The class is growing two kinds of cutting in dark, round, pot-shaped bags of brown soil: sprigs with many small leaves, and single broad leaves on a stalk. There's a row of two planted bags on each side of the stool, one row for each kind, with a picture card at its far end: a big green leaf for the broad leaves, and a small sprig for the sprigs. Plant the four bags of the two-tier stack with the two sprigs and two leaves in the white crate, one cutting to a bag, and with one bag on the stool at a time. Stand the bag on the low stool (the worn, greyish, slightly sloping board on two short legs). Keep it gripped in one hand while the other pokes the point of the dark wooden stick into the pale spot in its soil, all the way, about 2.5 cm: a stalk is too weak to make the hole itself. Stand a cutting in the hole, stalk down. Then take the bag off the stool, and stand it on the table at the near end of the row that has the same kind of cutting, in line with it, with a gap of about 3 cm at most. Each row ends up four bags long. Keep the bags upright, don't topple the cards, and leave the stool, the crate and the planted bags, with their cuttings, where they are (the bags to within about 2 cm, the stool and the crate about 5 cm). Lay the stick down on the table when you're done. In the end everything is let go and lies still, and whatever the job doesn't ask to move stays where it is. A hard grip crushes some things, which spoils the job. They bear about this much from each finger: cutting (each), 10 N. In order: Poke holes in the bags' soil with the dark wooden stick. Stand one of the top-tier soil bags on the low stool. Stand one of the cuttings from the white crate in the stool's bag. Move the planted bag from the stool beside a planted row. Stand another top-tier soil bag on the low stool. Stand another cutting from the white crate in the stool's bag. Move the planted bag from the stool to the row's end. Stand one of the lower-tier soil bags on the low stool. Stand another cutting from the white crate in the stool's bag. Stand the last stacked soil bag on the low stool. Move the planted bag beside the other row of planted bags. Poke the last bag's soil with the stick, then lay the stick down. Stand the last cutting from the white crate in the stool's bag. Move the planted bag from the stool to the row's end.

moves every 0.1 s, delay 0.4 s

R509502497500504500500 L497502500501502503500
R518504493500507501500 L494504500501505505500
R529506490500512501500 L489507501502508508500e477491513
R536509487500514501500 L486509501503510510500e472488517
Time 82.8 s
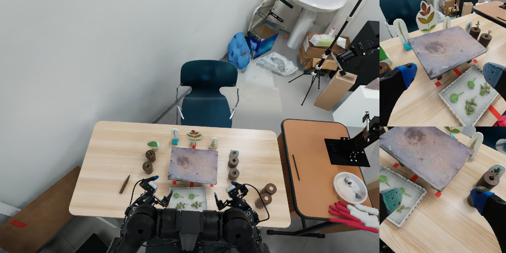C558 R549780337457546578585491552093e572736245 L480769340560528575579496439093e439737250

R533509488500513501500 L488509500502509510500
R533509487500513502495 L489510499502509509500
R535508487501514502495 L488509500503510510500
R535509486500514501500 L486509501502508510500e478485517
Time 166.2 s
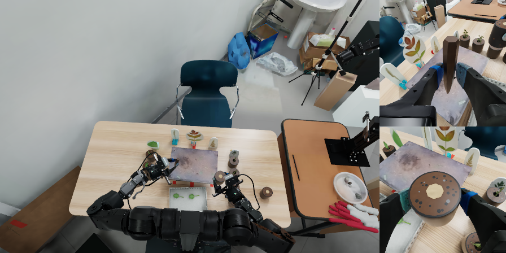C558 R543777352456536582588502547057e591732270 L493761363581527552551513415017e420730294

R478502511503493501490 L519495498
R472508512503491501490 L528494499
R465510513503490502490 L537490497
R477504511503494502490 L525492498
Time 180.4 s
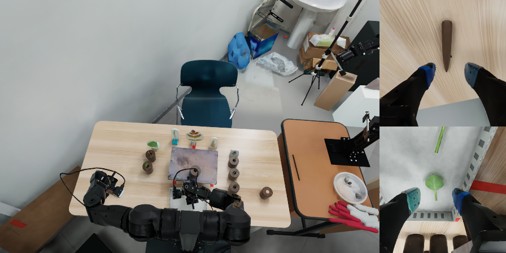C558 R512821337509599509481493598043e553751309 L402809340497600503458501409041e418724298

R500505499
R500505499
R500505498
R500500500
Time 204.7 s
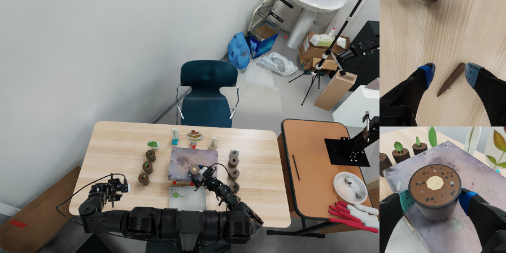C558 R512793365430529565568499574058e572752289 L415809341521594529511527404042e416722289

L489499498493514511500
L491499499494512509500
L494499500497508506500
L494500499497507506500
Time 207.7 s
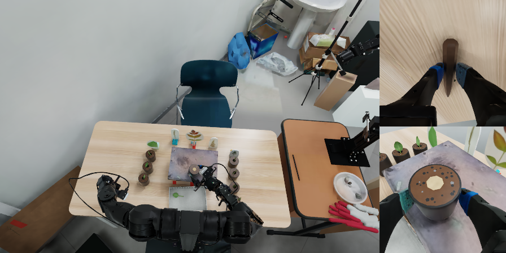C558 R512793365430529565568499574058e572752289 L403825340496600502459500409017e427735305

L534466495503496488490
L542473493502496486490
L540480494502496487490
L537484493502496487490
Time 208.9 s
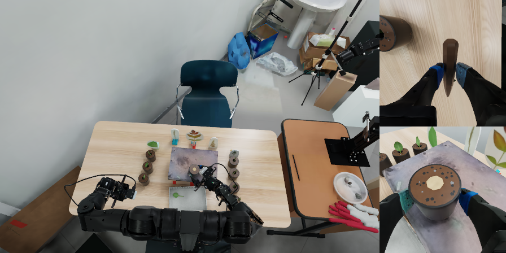C558 R512793365430529565568499574058e572752289 L429805333527596506474514404017e415718290

L535482500503495488490
L534482501502495487490
L533482502502496487490
L533482505503495488490
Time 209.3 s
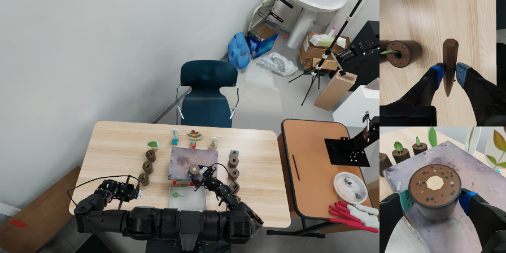C558 R512793365430529565568499574058e572752289 L439800332539591510481518404017e414714288

L534481506503495488490
L533481506502495487490
L532481507502495487490
L532482509503495488490
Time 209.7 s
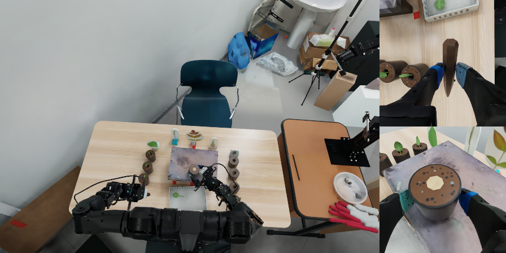C558 R512793365430529565568499574058e572752289 L453793331554583515492523403017e413711287

L533482509503495488490
L534481510502495487490
L533481512502495486490
L533481513503495487490
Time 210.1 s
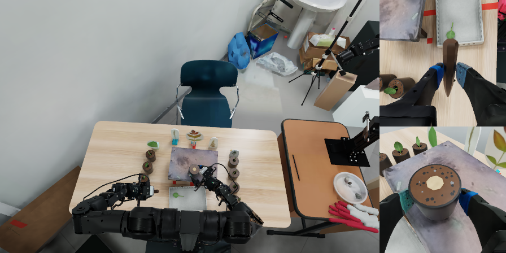C558 R512793365430529565568499574058e572752289 L465786333566572521503525403017e413711287

L532481514503495487490
L532480515503495487490
L531480517503494487490
L531479519503494487490
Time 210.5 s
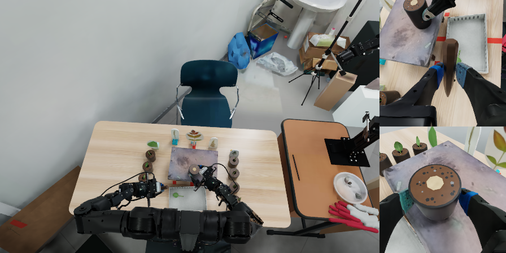C558 R512793365430529565568499574058e572752289 L478780336576559527515525404017e414715288

L531479519503495487490
L530479521503495487490
L518486514502497492490
L517487515502496492490
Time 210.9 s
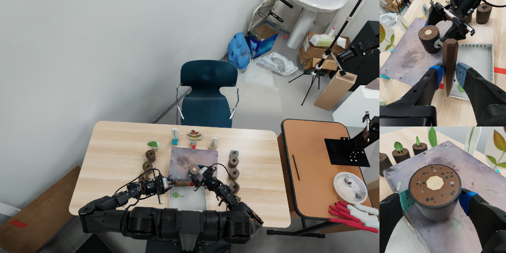C558 R512793365430529565568499574058e572752289 L490774341582545534526523406017e416722289

L520485520502494490490
L527480523503494487490
L516487516502496492490
L514489515501497493490
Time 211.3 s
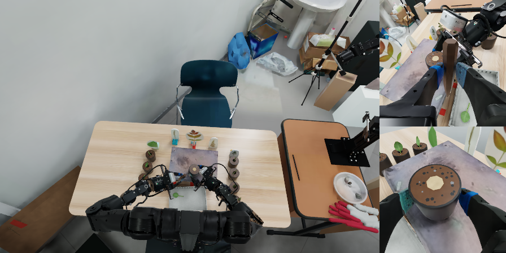C558 R512793365430529565568499574058e572752289 L501767346586532539534521408017e419730292

L514489516501496493490
L515487516502496492490
L511490514501497494490
L508492512501497495490
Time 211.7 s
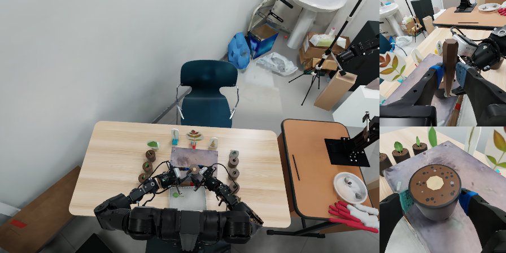C558 R512793365430529565568499574058e572752289 L510762352588520544541517410017e424737295

L507492511501497496490
L504495507501498498490
L502499506501498498490
L502503506
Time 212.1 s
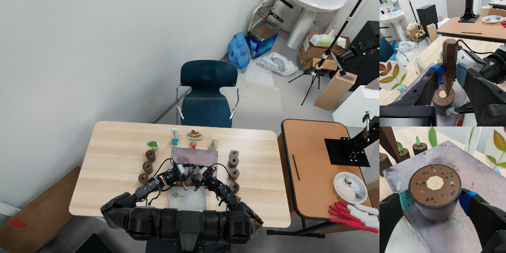C558 R512793365430529565568499574058e572752289 L515759356587512547545514412017e429741297

L503505506500499498490
L503505505501499498490
L503505504
L502502502
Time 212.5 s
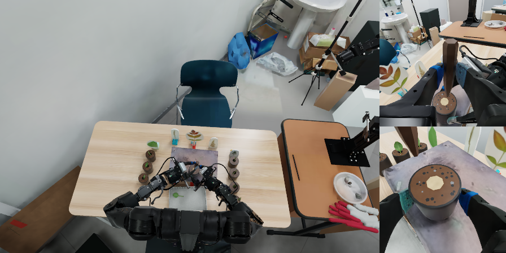C558 R512793365430529565568499574058e572752289 L517758358587509549548513413017e431743298

hold
hold
hold
L497507503501500497490
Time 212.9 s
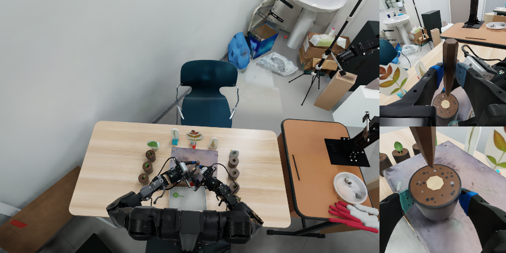C558 R512793365430529565568499574058e572752289 L518760360586507550549513414017e433745299

L493515505501500496490
L493524503
L496524501
L499521500498500502490
L499520500498500502490
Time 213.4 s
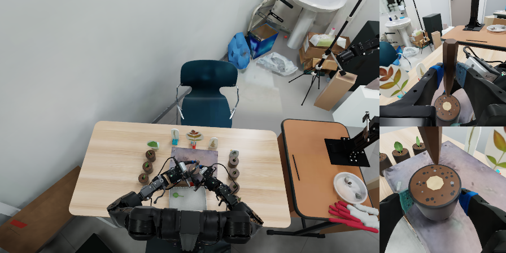C558 R512793365430529565568499574058e572752289 L518761361586503550550513414017e434745299

L499515500498500503490
L498518500497500504490
L498522499496500505490
L498525498496500506490
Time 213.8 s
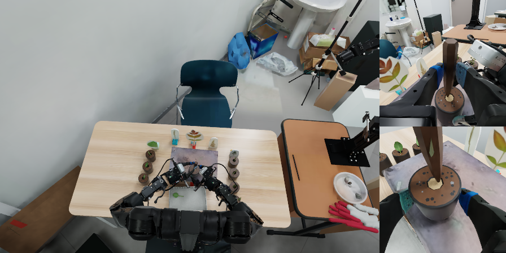C558 R512793365430529565568499574058e572752289 L516767362586502551550513414017e436747299

L497525498495500507490
L496528497495500508490
L496521498497500506490
L496518499497500505490
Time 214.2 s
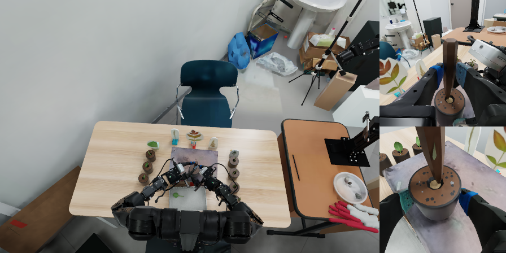C558 R512793365430529565568499574058e572752289 L517767362587499550550512414017e437748300

L496519499497499505490
L496517499497499504490
L496516498497499505490
L496516498497499505490
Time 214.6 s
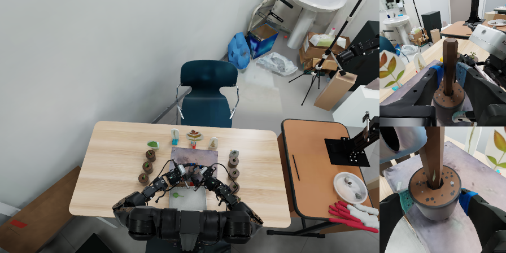C558 R512793365430529565568499574058e572752289 L517773362587504550549512414017e438748300

L496516498497499505490
L496516498497499505490
L496516498497499505490
L496516498497499505490
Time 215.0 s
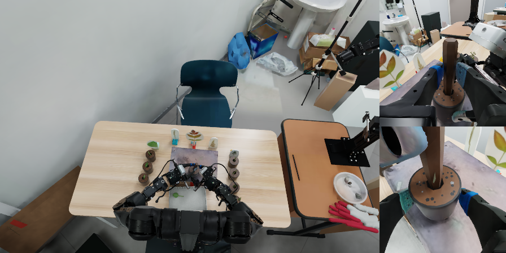C558 R512793365430529565568499574058e572752289 L517773362587503549549512413017e438748300

L496516498497499505490
L496516498496499505490
R501501500 L498501499498499503490
R501501501 L501486499499499501490
R501502502 L501479499501500498490
R502502503 L496470495499498497490
R503502503 L491466490495496500490
R503502503 L492473490496497501490
R503502503 L486488485494496501490
R503502502 L475503481488492503490
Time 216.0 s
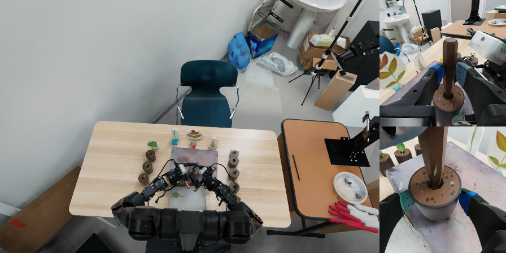C558 R511793364429528564567499575058e572752289 L517769362586506550550512414017e436747299

R503502502 L477506483490493503490
R503502502499502499525 L479504483491493502490
R503502502499502499525 L474506482488491503490
R501497503501502501518 L478506485490493503490
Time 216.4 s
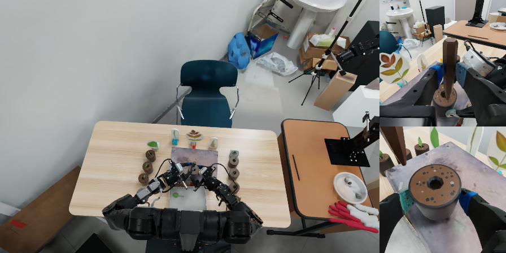C558 R511793364429528564567499575058e572752289 L512762358582512555555505417017e429742295

R499491505503501503500 L479505486490493503490
R499493504502501502500 L473508484487491503490
R499495502 L478507487490494503490
R506495496 L479507488490494503490
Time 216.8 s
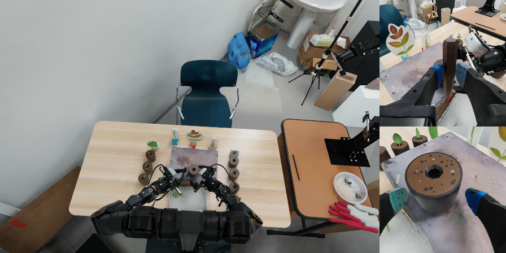C558 R512796364430533564568499574080e572752289 L502765351575525562564496423017e421734288

R513494490 L473509487488491503490e491475493
R514498490 L478508489491493504490
R515499483499499498500 L480508491491494503490
R518497474499498496500 L477509491489492503490
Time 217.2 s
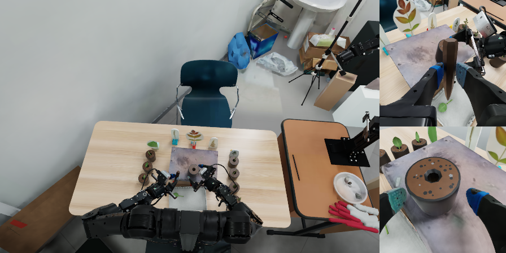C558 R512795364430531565568499573081e572752289 L492768346567538564572489431017e417725285

R519499474499498495500 L476510492490493504490
R508504472497496492500 L476511492489493503490
R500508468495494488500 L470513492487491504490
R498506475496495490500 L477510494491494503490
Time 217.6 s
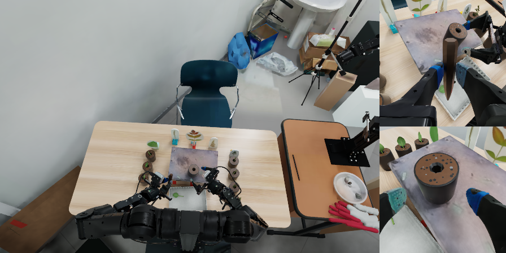C558 R517793358430532564567498574081e576749285 L483772343558550565580483442017e414717284

R495507477496495490500 L477511496491493503490
R495509476496494487500 L472516495488491504490
R495507478497494491500 L476513496490494504490
R494507481497495491461 L475514497490494503490
